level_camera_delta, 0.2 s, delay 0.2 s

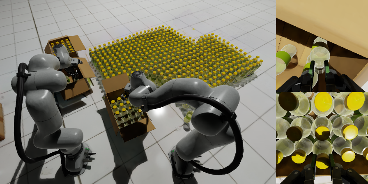R -7 916 558, -1 100 0, -41 -1 91, 30. L -581 931 850, -1 100 0, 84 1 -54, 25. Camera 1104, 0 80 59, 100 0 0

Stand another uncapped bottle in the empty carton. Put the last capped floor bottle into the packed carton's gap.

R498516501500500499470 L499502504500500499475
